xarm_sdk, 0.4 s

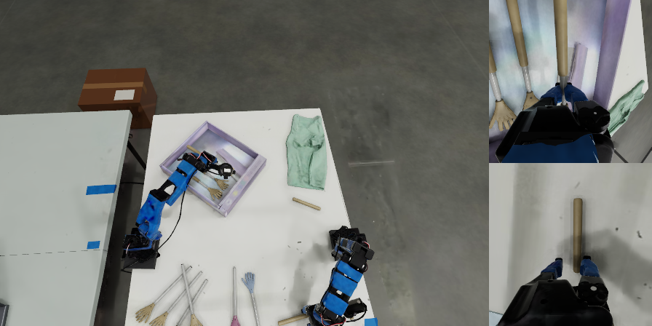R -214 -187 32, -16 11 -98, 96 24 -13, 31. L 292 112 81, 44 -33 -84, 69 -47 55, 8. Camera -162 14 911, 47 -1 -88, 0 -100 1
right.set_servo_cartesian([-213.8, -186.8, 31.8, -172.2, -8.3, 102.9])
right.set_gripper_position(227)
left.set_servo_cartesian([292.3, 112.3, 81.4, 146.7, 1.0, 54.9])
left.set_gripper_position(59)

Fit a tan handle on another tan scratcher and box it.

right.set_servo_cartesian([-212.4, -187.2, 15.8, -172.3, -8.2, 102.8])
right.set_gripper_position(231)
left.set_servo_cartesian([291.7, 112.4, 61.6, 146.6, 0.9, 54.8])
left.set_gripper_position(0)
